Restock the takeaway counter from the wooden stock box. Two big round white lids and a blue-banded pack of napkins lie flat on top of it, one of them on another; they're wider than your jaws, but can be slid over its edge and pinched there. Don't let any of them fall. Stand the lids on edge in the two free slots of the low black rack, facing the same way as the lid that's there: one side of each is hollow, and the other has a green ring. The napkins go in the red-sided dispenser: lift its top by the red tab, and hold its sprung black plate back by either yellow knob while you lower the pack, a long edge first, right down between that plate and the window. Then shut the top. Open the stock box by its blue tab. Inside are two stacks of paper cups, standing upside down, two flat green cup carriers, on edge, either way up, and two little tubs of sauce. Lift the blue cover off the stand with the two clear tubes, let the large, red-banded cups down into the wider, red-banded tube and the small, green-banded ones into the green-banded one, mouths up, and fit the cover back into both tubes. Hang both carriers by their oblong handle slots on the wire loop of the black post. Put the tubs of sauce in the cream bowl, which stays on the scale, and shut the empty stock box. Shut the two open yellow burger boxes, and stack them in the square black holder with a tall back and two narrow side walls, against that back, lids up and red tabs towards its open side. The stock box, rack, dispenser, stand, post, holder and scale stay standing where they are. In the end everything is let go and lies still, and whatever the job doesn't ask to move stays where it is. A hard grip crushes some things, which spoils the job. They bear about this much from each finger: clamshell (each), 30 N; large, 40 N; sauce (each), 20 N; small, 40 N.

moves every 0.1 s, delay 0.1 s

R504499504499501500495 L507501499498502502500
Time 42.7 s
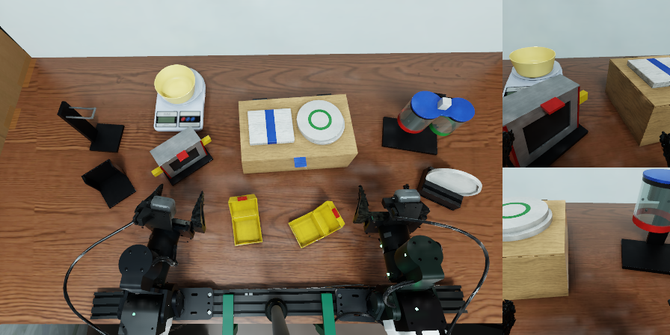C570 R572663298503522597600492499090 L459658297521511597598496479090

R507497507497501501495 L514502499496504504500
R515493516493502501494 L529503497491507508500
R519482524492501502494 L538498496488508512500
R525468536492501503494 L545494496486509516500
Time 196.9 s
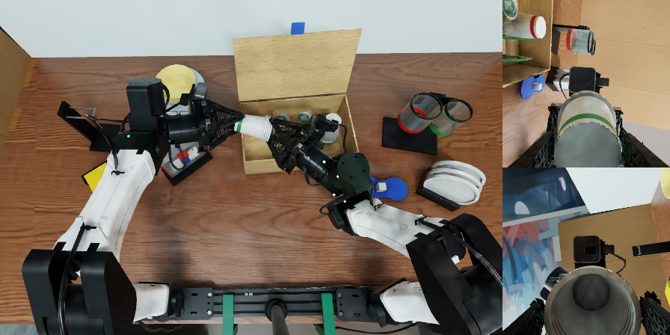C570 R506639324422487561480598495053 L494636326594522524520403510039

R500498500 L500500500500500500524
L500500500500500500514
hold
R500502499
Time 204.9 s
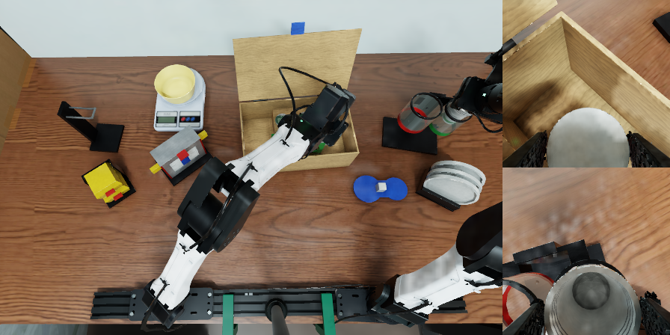C570 R624652345522585548591500458053 L553680350547572551574499433048

R498513498 L505469509502500498500
R499509499 L506461510504500497500
R499507498 L505457510504500496500
R499505499 L505454508504500496500
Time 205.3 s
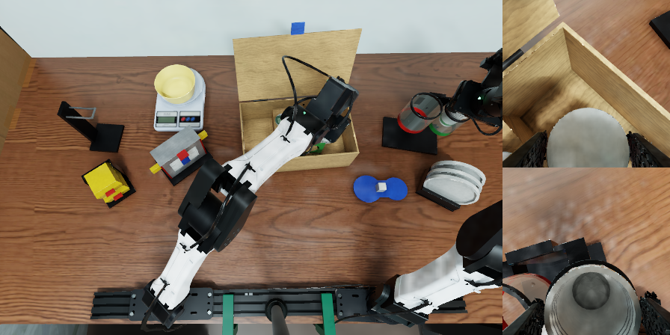C570 R624655345521585547591500458053 L553675349546574549574499433048

R499504499 L505450506504500495500
R499503499 L505445504505500495500
R499502499 L504445502505500495500
R499502499 L505451502505500494500
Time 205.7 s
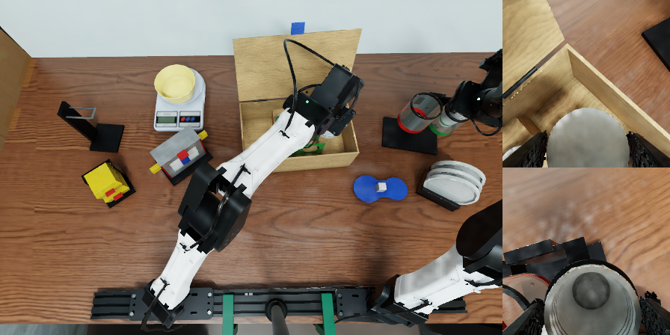C570 R624656345521585547591500458053 L552666349545575548574499432048

R499501499501500500514 L504454501505500494500
R499499499501500500511 L502456499505500495500
R499498499501500500505 L501455499505500494500
L501456498505499494500
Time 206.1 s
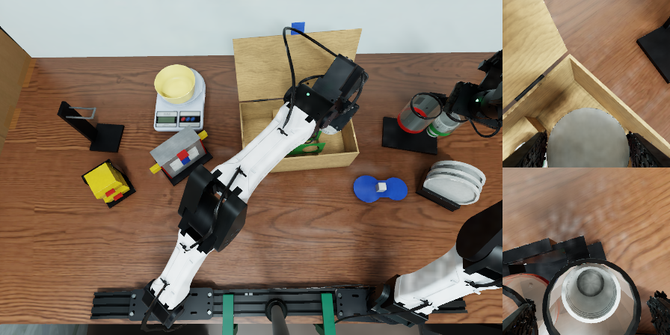C570 R624656344522585548591501458064 L552660349545575548574499432048

L501457498505499494500
R500502500 L500457498506499494500
L501455500506499493500
L500452500507499493500
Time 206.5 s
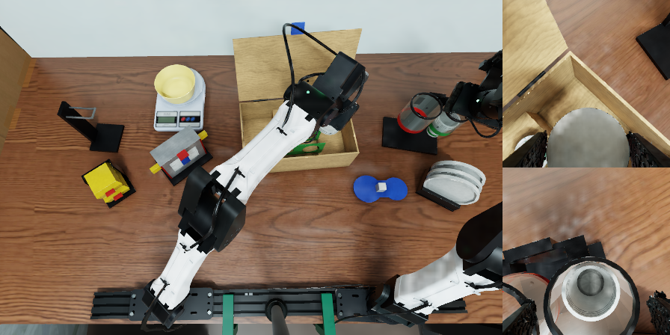C570 R624656344522585548591501458064 L551659348544576547574499432048

L501449499507499493500
L500449499507499493500
L501450500508499492500
L502453501508499492500
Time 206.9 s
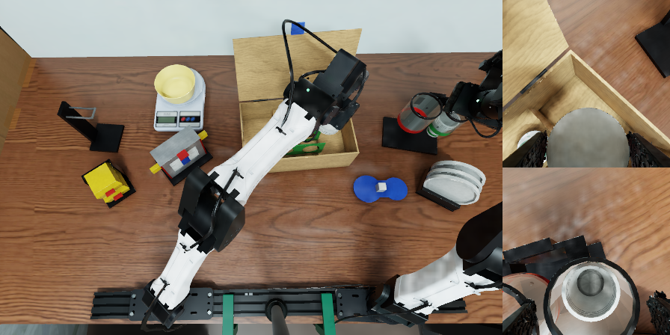C570 R624656344522585548591501458064 L551657348543577547574499432048

L501455500507499492500
L502455500507499492500
L502455500507499492500
L502455500507499492500
L502457501507499493500
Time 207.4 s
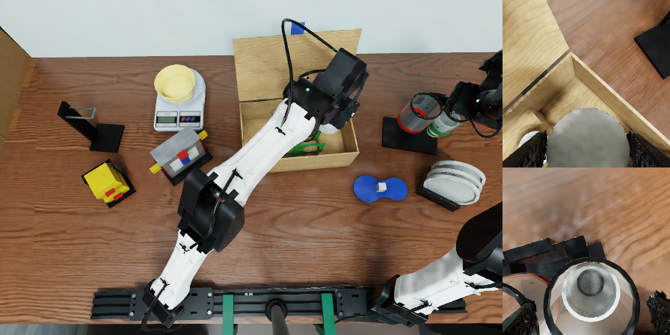C570 R624656344522585548591501458064 L551655348544576547574499432048

L502467501506499494500
L501483500503500497500
hold
L501511500
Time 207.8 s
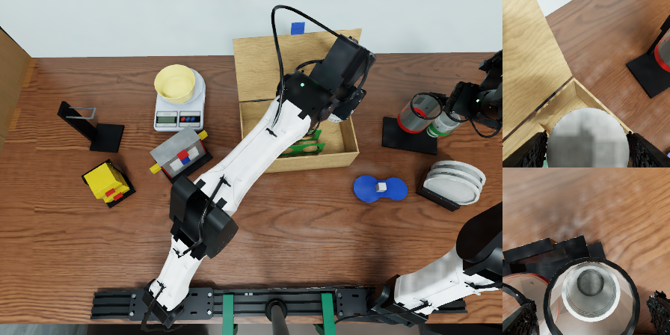C570 R624656344522585548591501458064 L551643348549569553574499433048

L501511500
L501511500
L501511500
L501511500
L501511500
L501510500
L501510500
L501510500
L501508500
L501506500
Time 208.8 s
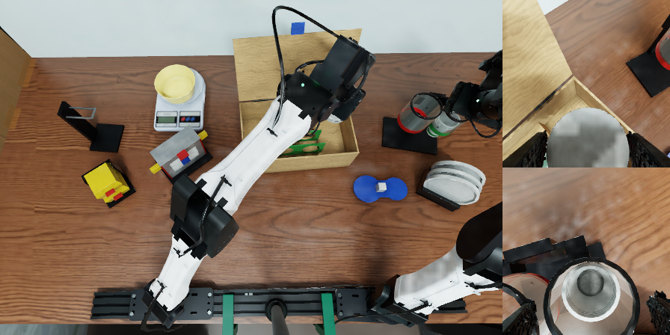C570 R624656344522585548591501458064 L551644348549570552574499433048

L501503500
hold
hold
L500498500
